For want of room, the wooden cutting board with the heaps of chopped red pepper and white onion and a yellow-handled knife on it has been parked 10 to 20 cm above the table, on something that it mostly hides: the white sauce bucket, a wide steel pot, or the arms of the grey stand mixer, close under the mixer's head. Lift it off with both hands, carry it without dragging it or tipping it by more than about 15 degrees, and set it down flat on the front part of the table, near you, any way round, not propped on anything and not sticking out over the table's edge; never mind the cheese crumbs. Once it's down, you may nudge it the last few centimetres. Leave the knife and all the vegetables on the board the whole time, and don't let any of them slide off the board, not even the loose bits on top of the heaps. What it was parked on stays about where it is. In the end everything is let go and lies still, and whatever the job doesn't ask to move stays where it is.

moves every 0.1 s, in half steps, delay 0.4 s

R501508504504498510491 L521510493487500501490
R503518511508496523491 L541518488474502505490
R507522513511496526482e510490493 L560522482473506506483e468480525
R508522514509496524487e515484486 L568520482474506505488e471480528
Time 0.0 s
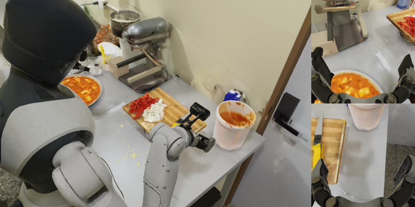C543 R550693411557558559572500431121e498703314 L419690530592526530531501405121e351709443

R511522506505498520492 L556532480477504508493
R508522512508496520487 L556530480476504506487
R508522514511496523488e507492496 L564524483474504505488e499490537
R507522513508498523493e513486490 L560518487479504504493e495486538
R510524507505496520487 L558522486477504505487
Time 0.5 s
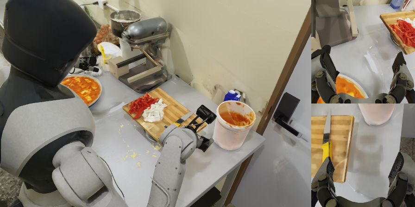C543 R550698414541564565573520435101e500703314 L432696527591536521530480407100e348706448

R507524513508494523488 L565522488474504505488
R507522513508498520493 L561518489477504502493
R505520514508498520487e510492502 L560518490477504502488e517490541
R502522517509494524488e513488499 L565522490474502505488e520488547
R510524510505496520493 L558518492479504504493
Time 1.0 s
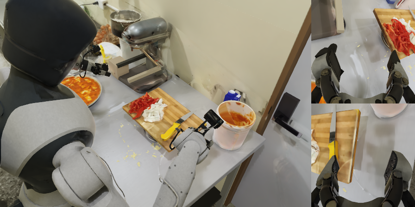C543 R551704418524565572570540441079e501702315 L447704523589545510530460414078e350705456

R507522513507498521487 L562516493477504502487
R501524518509496524488 L565520496474502505488
R501522516509494521493e508496509 L561516494479504504493e537490539
R502520514508496523494e514492506 L564516497477504502494e540488539
R507524513505496523494 L565522502474502505495
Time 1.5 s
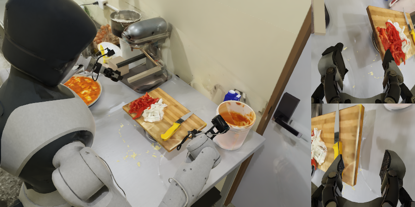C543 R551709422509563577562557446063e502702317 L462710520587549498530442424062e357703466

R504522516507496519500 L559516502476502504500
R500522517508496520500 L561514503477502502500
R497522517508494523500e511494514 L562514507477502502500
R498518516507496519500e514490509 L555510506480502502500e552480531
R504514507503498511500 L541504505486502502500e530480526
